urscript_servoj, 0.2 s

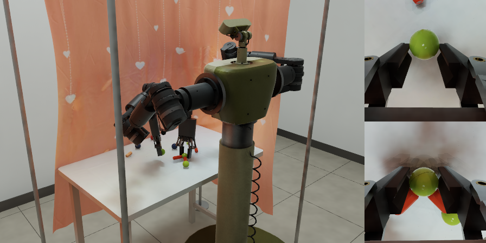R joints 0 112 -29 -61 -68 -58 -33, 354 -2 27, -9 15 -98, -94 -34 4, 33. L joints -136 -91 153 -86 -49 101 57, 408 128 68, -8 -14 -99, -80 60 -2, 33. Camera -988 1149 863, 72 -60 -34, -64 -77 0
servoj([-0.0062, 1.9590, -0.4993, -1.0721, -1.1864, -1.0058, -0.5756]) # right
rq_move(147) # right
servoj([-2.3727, -1.5892, 2.6714, -1.5058, -0.8574, 1.7648, 0.9877]) # left
rq_move(147) # left

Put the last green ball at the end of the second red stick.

servoj([-0.0081, 1.9536, -0.5012, -1.0920, -1.1899, -0.9899, -0.5720]) # right
rq_move(172) # right
servoj([-2.2953, -1.6423, 2.6536, -1.4628, -0.7868, 1.7834, 1.1519]) # left
rq_move(182) # left
